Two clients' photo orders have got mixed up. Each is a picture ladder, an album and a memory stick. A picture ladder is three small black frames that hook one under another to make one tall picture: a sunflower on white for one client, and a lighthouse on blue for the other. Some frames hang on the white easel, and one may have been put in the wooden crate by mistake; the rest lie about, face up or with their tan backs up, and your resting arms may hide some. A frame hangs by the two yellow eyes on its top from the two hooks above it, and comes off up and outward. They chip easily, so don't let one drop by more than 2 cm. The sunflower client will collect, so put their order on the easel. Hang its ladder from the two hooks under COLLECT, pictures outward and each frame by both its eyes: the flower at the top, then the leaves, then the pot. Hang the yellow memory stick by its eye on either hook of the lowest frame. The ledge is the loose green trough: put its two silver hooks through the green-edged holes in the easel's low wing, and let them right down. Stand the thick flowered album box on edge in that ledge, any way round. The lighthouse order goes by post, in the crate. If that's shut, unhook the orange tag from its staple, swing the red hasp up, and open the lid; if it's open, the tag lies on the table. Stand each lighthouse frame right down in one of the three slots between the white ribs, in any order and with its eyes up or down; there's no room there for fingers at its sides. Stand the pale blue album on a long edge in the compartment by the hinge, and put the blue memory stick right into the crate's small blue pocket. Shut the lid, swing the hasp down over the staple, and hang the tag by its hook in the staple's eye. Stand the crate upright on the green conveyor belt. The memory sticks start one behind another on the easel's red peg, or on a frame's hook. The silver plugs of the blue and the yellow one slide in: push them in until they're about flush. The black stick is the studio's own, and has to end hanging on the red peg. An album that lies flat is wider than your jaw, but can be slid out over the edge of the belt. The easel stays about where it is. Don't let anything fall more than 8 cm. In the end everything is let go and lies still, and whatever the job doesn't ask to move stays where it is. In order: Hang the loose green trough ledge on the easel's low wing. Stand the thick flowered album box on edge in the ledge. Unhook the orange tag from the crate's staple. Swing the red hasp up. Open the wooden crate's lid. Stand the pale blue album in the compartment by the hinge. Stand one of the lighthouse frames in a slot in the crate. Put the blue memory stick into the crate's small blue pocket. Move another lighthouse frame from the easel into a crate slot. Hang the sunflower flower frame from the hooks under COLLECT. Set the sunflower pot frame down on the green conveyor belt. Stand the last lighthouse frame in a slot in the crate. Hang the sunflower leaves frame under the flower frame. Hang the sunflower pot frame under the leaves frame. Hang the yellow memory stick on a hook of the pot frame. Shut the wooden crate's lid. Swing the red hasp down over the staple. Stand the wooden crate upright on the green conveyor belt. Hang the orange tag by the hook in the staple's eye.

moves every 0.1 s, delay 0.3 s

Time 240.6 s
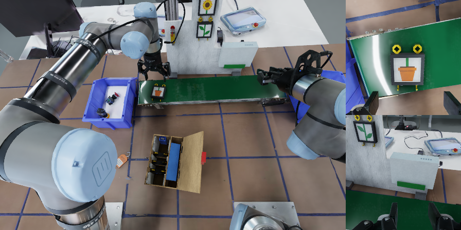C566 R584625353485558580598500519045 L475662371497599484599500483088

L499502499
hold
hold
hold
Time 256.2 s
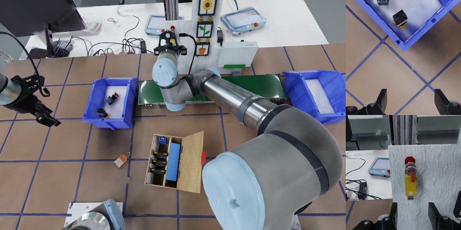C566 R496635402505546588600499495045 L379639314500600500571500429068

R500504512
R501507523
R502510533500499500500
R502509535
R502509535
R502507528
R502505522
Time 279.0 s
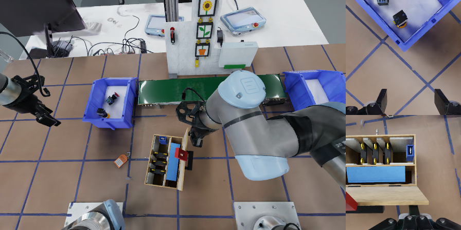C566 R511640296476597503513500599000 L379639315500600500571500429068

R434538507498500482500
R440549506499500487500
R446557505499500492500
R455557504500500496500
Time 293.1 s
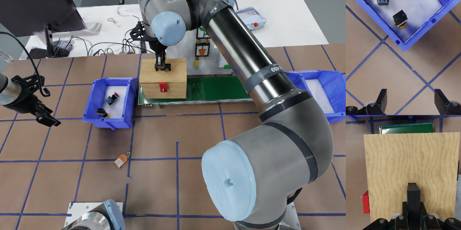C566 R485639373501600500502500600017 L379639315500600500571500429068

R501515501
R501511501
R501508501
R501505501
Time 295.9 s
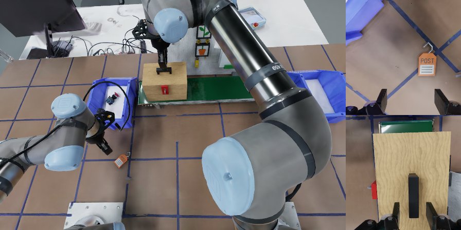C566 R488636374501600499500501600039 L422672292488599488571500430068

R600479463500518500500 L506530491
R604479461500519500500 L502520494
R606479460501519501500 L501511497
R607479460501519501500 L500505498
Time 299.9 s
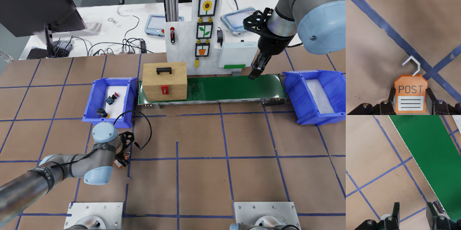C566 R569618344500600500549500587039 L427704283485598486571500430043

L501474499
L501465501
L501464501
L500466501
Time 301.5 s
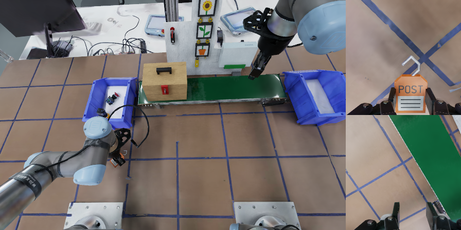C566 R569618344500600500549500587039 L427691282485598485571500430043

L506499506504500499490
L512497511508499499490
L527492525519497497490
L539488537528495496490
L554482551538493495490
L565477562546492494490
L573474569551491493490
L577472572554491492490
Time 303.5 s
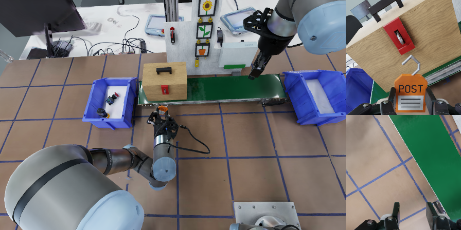C566 R569618344500600500549500587039 L482671338490538592588547490043

L501501511
L501501505
L500501502
hold
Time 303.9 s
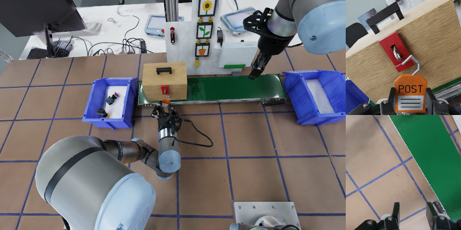C566 R569618344500600500549500587039 L485670346489532594588547494043

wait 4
L500500504
L500499509
L499499514501501500490
L499499517
L499499516
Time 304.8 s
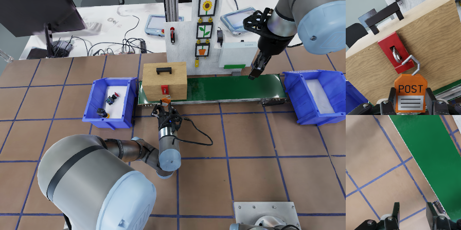C566 R569618344500600500549500587039 L485670347489532594588546494043

L499499514
L500499510
L500499506
L499500503
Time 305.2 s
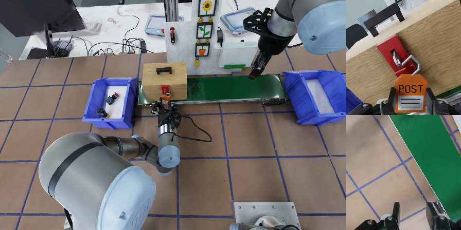C566 R569618344500600500549500587039 L485670351490532594588546494043

L497500502
L496501501
L494501500
L493502500500500499490
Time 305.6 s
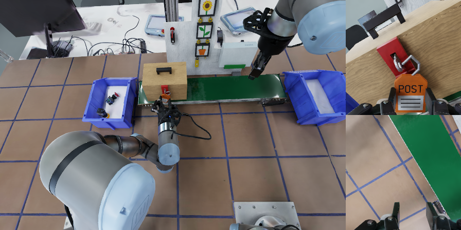C566 R569618344500600500549500587039 L485670352490531594588546494043

L492502499500500497490
L493503500500499495490
L494503500500499493490
L498503500501499490490
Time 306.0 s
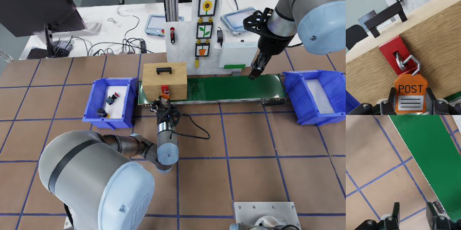C566 R569618344500600500549500587039 L484670353490531594588546494043

L501503500501498487490
L503502500502498485490
L505503500502498483490
L506503500502498482490
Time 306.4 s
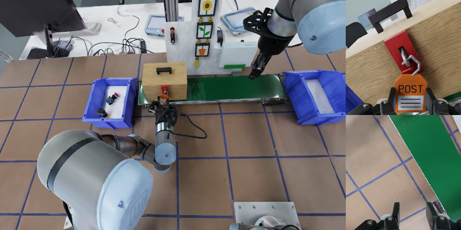C566 R569618344500600500549500587039 L482671353491532594591541495043

L506503500502498482490
L506503500502498481490
L506503500502498481490
L506503500501498482490
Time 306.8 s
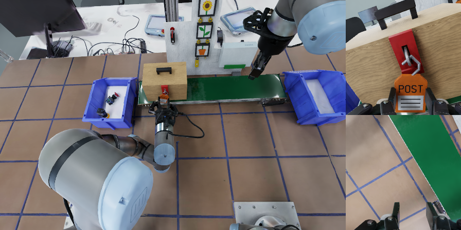C566 R569618344500600500549500587039 L483671353494531595596529497043

L506503500501498484490
L504503500501498488490
L503502500501499492490
L502501500500499496490
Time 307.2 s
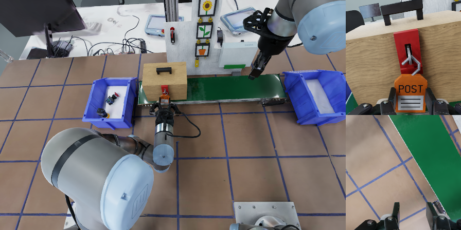C566 R569618344500600500549500587039 L485672353497531595599514499043

hold
hold
hold
hold
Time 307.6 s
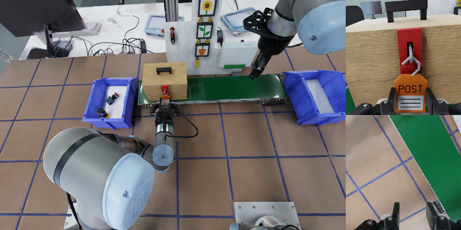C566 R569618344500600500549500587039 L486672353498530595600506500043

hold
hold
hold
hold
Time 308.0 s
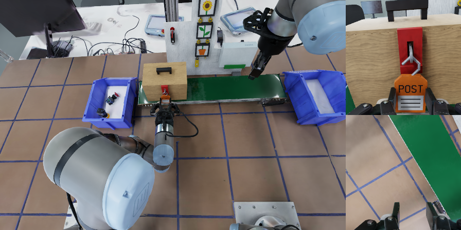C566 R569618344500600500549500587039 L486673353498531595600505500043

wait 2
L499500500501500500519
L499500500501500500519
L499500500501500499519
L499501500500500500519
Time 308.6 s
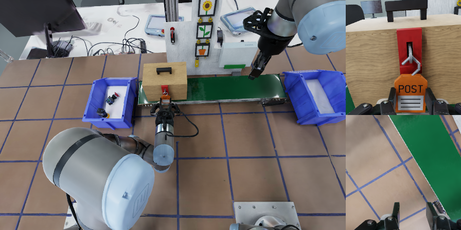C566 R569618344501600500549500587039 L486672353498531595600506500043

L499500494500500500510
L499498488
L500491477
L501484467
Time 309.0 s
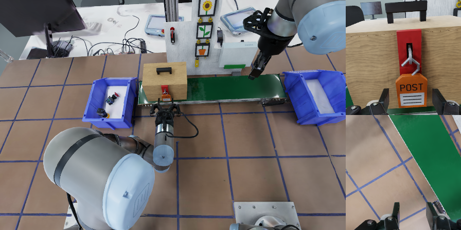C566 R569618344500600500549500587039 L486672353499530595600505500062

L501474464
L501466463
L501466469
L501469475
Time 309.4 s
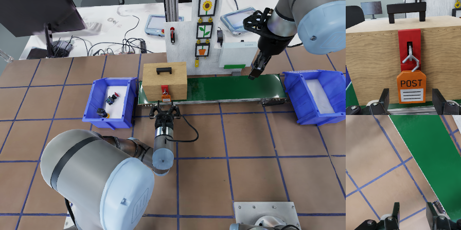C566 R569618344500600500549500587039 L486671348498530595600506500062

L501477483
L500485489
L500492494
L500496497
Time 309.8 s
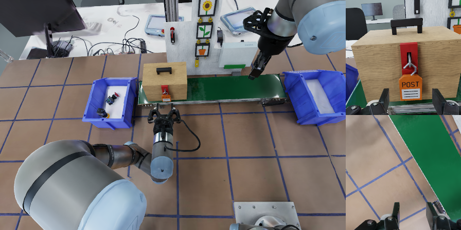C566 R569618344500600500549500587039 L486664341498530595600505500062

L500498498
hold
hold
hold
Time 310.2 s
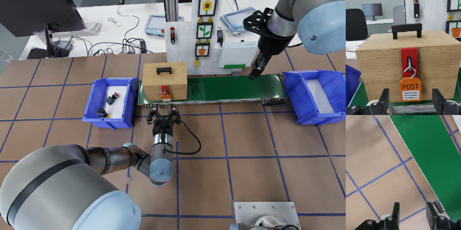C566 R569618344501600500549500587039 L486661339498530595600505500062

hold
hold
hold
hold
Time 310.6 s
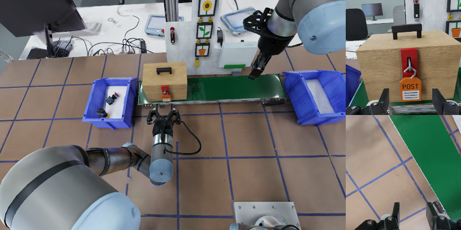C566 R569618344501600500549500587039 L486660338498530595600505500062

hold
hold
hold
hold
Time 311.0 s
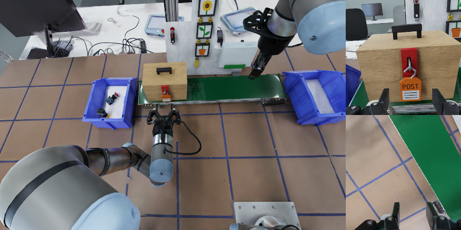C566 R569618344501600500549500587039 L486660338498530595600505500062

hold
hold
hold
hold
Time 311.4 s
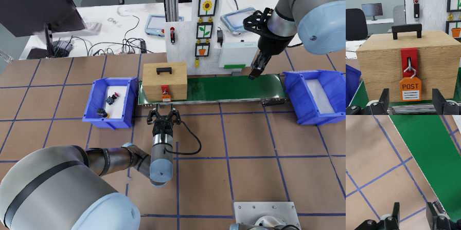C566 R569618344501600500549500587039 L486660338498530595600505500062

hold
hold
hold
hold
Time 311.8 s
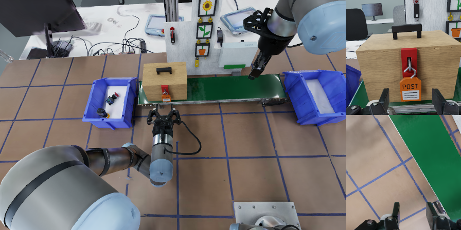C566 R569618344501600500549500587039 L486660338498530595600505500062

done
